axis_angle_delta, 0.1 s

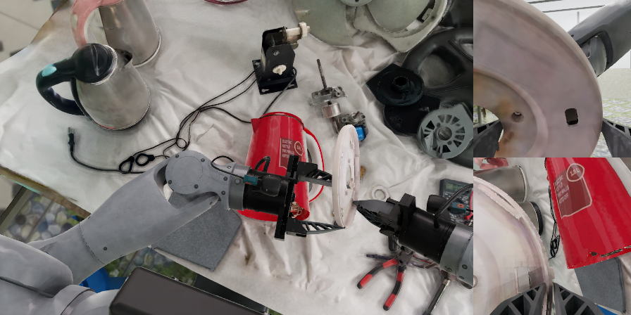R 295 -166 271, 21 84 -51, -28 -44 -85, 5. L 264 -124 332, 14 -98 14, -99 -14 0, 64. Camera 97 -5 942, 30 11 -95, 34 -94 0

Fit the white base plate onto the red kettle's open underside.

right position: 0.0 0.0 0.0; rotation: 0.01 1.00 -0.02 0.5; gripper: 4.4
left position: 0.0 0.0 0.0; gripper: 2.4
